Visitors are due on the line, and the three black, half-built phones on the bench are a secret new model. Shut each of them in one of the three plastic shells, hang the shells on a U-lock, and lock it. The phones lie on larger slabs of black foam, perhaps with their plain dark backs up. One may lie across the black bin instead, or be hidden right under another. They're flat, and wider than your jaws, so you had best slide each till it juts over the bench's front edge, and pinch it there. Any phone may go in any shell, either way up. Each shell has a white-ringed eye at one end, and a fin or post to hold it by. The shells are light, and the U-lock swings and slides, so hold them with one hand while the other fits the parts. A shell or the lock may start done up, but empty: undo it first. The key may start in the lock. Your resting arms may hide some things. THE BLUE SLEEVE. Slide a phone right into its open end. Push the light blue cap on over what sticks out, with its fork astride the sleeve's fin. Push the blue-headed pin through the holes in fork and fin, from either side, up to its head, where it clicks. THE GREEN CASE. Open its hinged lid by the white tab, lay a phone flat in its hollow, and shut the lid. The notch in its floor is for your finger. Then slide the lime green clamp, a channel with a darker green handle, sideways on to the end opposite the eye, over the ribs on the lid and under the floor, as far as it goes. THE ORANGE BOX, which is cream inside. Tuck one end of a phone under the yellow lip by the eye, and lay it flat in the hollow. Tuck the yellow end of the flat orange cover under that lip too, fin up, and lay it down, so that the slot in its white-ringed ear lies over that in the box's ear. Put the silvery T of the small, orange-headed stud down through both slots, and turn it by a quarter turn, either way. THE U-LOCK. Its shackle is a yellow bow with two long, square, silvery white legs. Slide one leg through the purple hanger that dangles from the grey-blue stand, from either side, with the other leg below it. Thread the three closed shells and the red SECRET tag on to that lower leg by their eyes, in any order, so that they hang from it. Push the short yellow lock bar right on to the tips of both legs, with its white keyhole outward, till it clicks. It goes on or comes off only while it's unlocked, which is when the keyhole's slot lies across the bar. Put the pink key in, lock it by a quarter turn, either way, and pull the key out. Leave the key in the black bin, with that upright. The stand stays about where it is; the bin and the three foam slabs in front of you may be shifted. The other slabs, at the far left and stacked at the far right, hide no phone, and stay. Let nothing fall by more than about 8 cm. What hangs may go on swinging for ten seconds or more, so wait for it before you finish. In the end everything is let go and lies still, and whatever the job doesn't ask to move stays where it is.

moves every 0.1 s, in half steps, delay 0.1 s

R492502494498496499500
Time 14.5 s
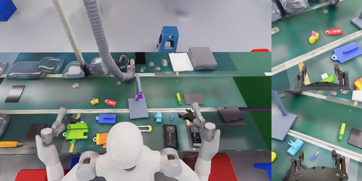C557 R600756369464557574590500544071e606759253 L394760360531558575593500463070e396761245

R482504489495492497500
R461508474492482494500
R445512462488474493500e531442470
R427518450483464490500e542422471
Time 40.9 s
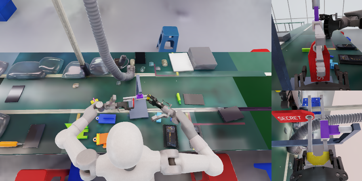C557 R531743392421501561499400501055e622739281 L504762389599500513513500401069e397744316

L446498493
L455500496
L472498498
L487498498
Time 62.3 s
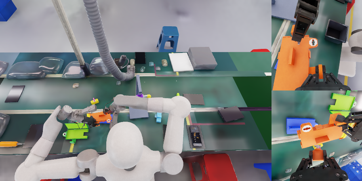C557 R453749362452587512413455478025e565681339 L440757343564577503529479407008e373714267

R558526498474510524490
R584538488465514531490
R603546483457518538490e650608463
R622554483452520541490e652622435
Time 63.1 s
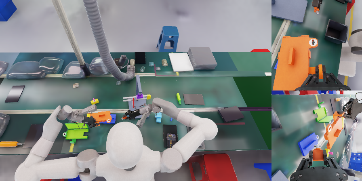C557 R489761357413546485451418530025e610712322 L440757343564577503529479407008e373714267

R600538500444512543490e526564455
R591538497449516540490
R583540493451522533490
R575544480451532527490
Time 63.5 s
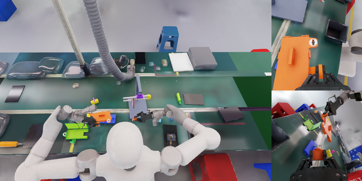C557 R509766356402509483482425564025e616723311 L440757343564577503529479407008e373714267

R569548474454540520490
R562548461456546513490
R556550455457552508490e535490398
R548550451460552505490e527480407
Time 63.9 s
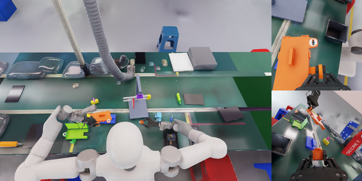C557 R522774352401494514515448584025e622724298 L440757343564577503529479407008e373714267

R544548450461550503490
R540544451463548502490
R539544453465548502490
R542546450461552501490
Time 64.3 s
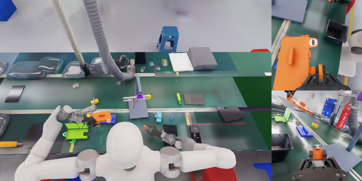C557 R531782345412499547545468583025e626719284 L440757343564577503529479407008e373714267

R545550445459556502490
R544550443459554503490
R540550445459552503490
R532544453465544502490
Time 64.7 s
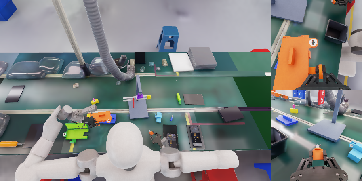C557 R542792336442517579579491560025e627717280 L440757343564577503529479407008e373714267

R523536458472536504490
R515538473482522503490
R505542482488510501490
R502538491494504500490
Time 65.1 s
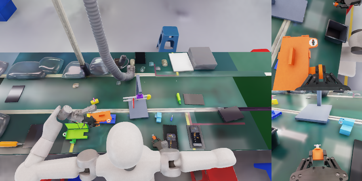C557 R547800330460530587591501541025e626722281 L440757343564577503529479407008e373714267

R498530494
R499522496
R499516496
R499512496e500510492
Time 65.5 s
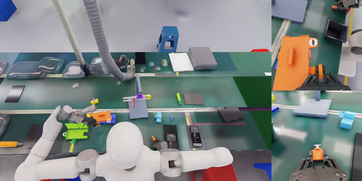C557 R547805329461531587591502540025e625726283 L440757343564577503529479407008e373714267

R499512498e499510490
R501510496
R499504496
R499502496
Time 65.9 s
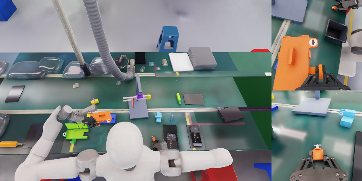C557 R547807329461531587592502540025e625727282 L440757343564577503529479407008e373714267

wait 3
R498500499500500500522
R498500499500500500522
R500500500500500500518
hold
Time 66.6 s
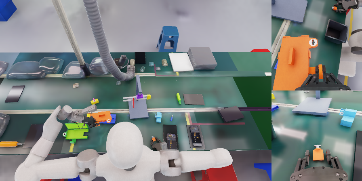C557 R547807329461532587592502540044e625727282 L440757343564577503529479407008e373714267

hold
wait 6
R505496488 L502500501506504500493
R510492476 L505498503513508500493
R515488460 L508496506526514497493
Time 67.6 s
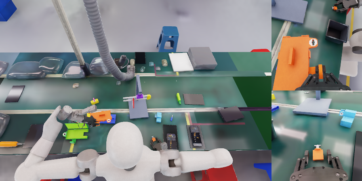C557 R548806328461531587591502540046e625727281 L441757343564577504527483405008e373713266

R520484453 L509496510536520496493
R506486457502494506500 L506498507535518498493
R492486467505486509500 L508498506530516497493
R471482471511474516486 L505500503520510498493
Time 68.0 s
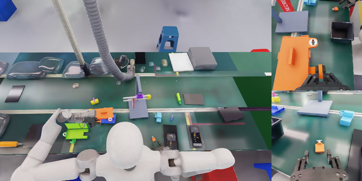C557 R549802320457528586590504544046e626724280 L443756346567573515514507401008e374709261

R452476472515464523486 L502502501512506499493
R439472478519456524491 L500502500506504500493
R430466483522452525500
R437466499520456517500
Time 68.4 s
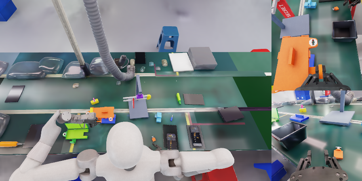C557 R538797314431510572573511568032e626725281 L443755346568571518510516402008e374707259

R443468512519462509500
R449466533518468497500e502484501
R451466546516470489500e505470496
R447456568517470479500
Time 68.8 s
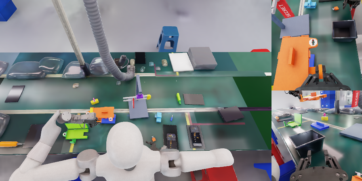C557 R526791317414501550550504586032e626724282 L443756346568571518510516402008e374707259

R439450584519468472500 Le502488499
R435438598524464468500 Le502488499
R430436602525462466500
R427432592520470467500
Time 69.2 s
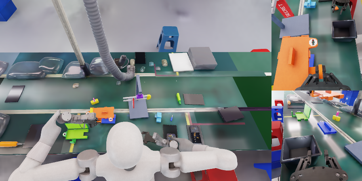C557 R514784333406518528525485596032e626719284 L443756346568571518510516402008e374705259

R420432577514476471500
R408430558508482469500
R400426550503488468500
R389418541501490466500e435560629
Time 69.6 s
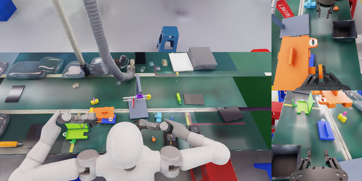C557 R500775347409539516508477597032e624723293 L443756346568571518509516402008e374705259

R383416540500494465500e400554656
R376412540496494466500
R376412538496492466500
R390420536499494469500
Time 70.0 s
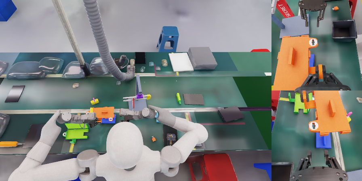C557 R476760356425566510497482598032e602730326 L443756346568571518509516402008e374705259

R401430531500496471500
R422448527499498475500
R437458520498498480500
R461476516498498486500e444418514
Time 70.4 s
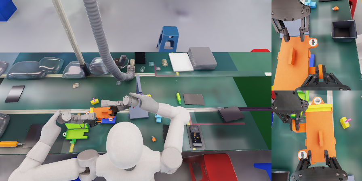C557 R458747363440579507492485599032e575716344 L443756346568571518509516402008e374705259

R474484510502498491500e468430503
R491492513505502494500
R494496502
hold
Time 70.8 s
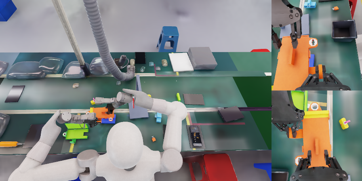C557 R453745364444583507490486598032e567705346 L443756346568571518509516402008e374705259

hold
hold
R494510500
R487518500
R484528501500498500500
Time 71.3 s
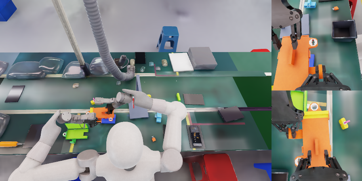C557 R453745364444583507491485598032e567705346 L443756346568571518509516402008e374705259

R479532500e488488501
R482532501e489482499
R485526506
R488520503
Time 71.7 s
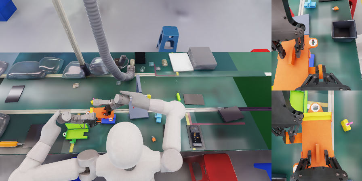C557 R449751365444583506490485598032e564705346 L443756346568571518509516402008e374705259

R489518499
R494512502500498500468e496486499
R498506501500498500468e499484498
R502500506502502499481
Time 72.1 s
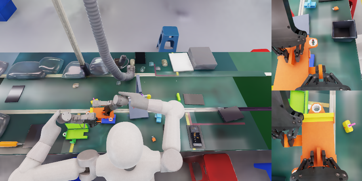C557 R447754364444583505489486598014e563704347 L443756346568571518509516402008e374705259

R501500502500502500493
R500500500500500500493
R500500500500500500493
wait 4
R500496500500500494493
R499490498500502487493
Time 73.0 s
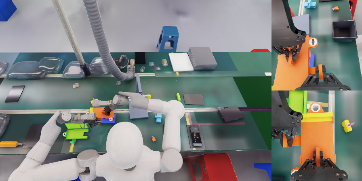C557 R447754365445583506489486598008e562703346 L443756346568571518510516402008e374705259

R502490499503502489493
R506492500502502491493e489452491
R519496501e509454489
R529498506
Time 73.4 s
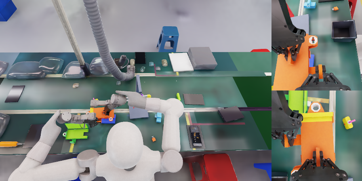C557 R448752364450587507490487599008e560697346 L443756346568571518509516402008e374705259

R526488505
R521476500
R515474500e514458485
R512478499e512454484
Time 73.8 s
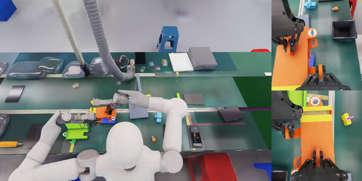C557 R452750364451587507490487599008e563693344 L443756346568571518509516402008e374705259

R510486505
R503494503
hold
hold
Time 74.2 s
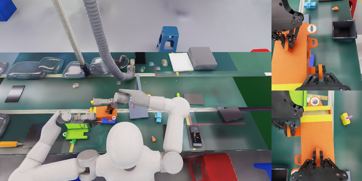C557 R454747364451587507490486598008e564688342 L443756346568571518509516402008e374705259

R511502501502502506493
R521504500503504510493
R546512501504508520493
R563516501504512528493e614550477
R590526501505518538493e651574452
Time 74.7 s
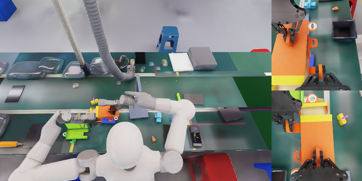C557 R460748365442581513496481598008e577694340 L443756346568571518509516402008e374705259

R604530501507520544493
R610534497504522543493
R603534497505520540493
R588536495503514530493e590560393
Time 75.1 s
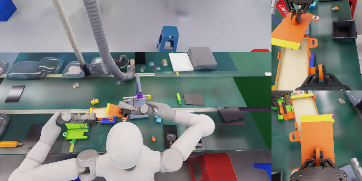C557 R479752366423557527516477596008e606708325 L443756346568571518509516402008e374705259

R578542496498512521493e563544407
R562544492496504509493
R557554490496498499493
R549562488492488488493
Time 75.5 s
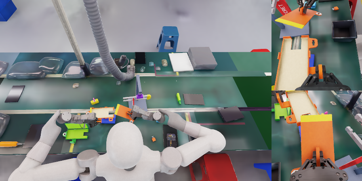C557 R494760365418547531524478595008e619716308 L443756346568571518509516402008e374705259

R547574489487484477493
R546588487486476465493
R548600480485470456493
R545596483486470458493e474514547
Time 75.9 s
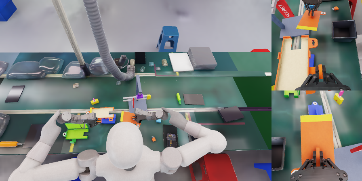C557 R504777361426566514505485599008e619716308 L443756346568571518509516402008e374705259

R541590484484472461493e469518551
R531578485487478468493
R525566486488480474493
R517556493493488483493
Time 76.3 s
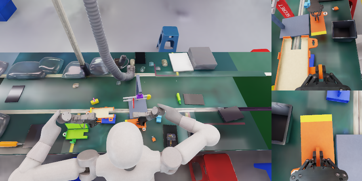C557 R513795358445583494483496598008e613718317 L443756346568571518509516402008e374705259

R506552498497494490493
R503542497
R501530496
R499518498e499518498
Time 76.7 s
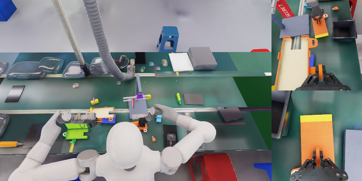C557 R515804357451587489478500598008e610720321 L443756346568571518509516402008e374705259

R498514499e499516498
R498510499
R499510498
R499506498
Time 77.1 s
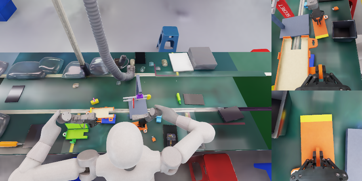C557 R515807357451587489478500598008e610722321 L443756346568571518509516402008e374705259

R499504498
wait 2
R498502501500500500525
R498500501500500500525
R500500500500500500519
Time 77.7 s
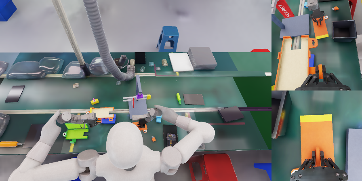C557 R515808357451587489478500598020e609722321 L443756346568571518509516402008e374705259

hold
hold
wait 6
R507488502
R513476502
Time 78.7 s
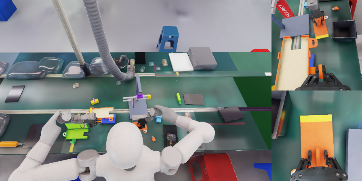C557 R515808357451587489478500598031e610722321 L443756346568571518509516402008e374705259

R521460507
R525450507501500502500
R524454503508502512500
R520460496513502523500
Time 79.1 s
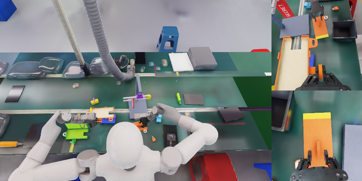C557 R519800358450586490478499598031e613719316 L443756346568571518509516402008e374705259

R520468484518502534500
R521470477524504545500
R525476470524506545500
R525482466522506541500
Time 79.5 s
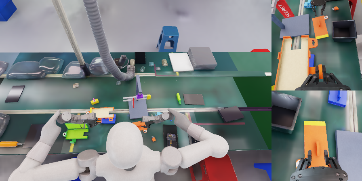C557 R522792355427569503483477596031e622718299 L443756346568571518509516402008e374705259

R523488458519508536500
R523492450516512533500
R521500442509514522500
R520510438504514513500
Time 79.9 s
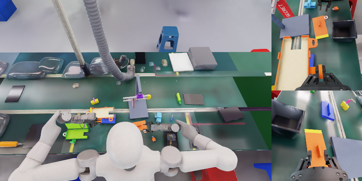C557 R526789347413546518497459591031e626714283 L443756346568571518509516402008e374705259

R515512431503516512500
R516518420501520510500
R518520411500522508500
R518520405500524508500
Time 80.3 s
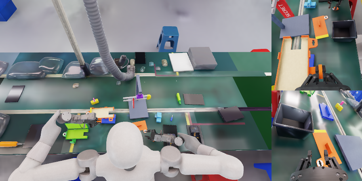C557 R530791333413538531512455589031e627709273 L443756346568571518509516402008e374705259

R520522398499526511500e497470497
R523524391499528511500e499488519
R521530379497526511500
R522530381497528511500
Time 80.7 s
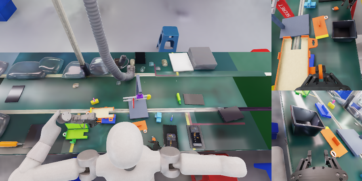C557 R534794317417530547530453583031e626705271 L443756346568571518509516402008e374705259

R518528391497526511500
R516526397498522509500
R519524415501520502500
R521522427503520497500
